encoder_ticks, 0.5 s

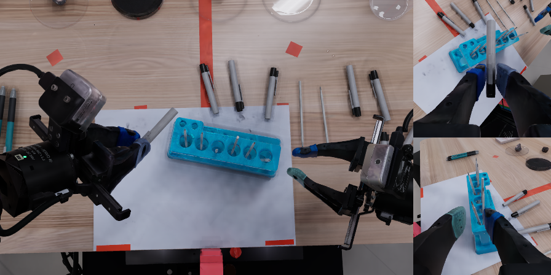R joints 17 59 -74 74 23 27 48, 199 -105 127, 32 92 -23, 93 -35 -10, 18. L joints 13 -33 2 117 -62 -21 65, 221 77 184, 30 -70 -64, -63 -65 42, 9. Camera 157 8 698, 13 -1 -99, -3 -100 0
2238,2714,1208,2895,2313,2354,2596,18,2199,1668,2066,3374,1346,1812,2786,9

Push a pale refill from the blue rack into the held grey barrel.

2180,2682,1272,2838,2203,2297,2643,17,2199,1669,2066,3374,1346,1812,2786,0
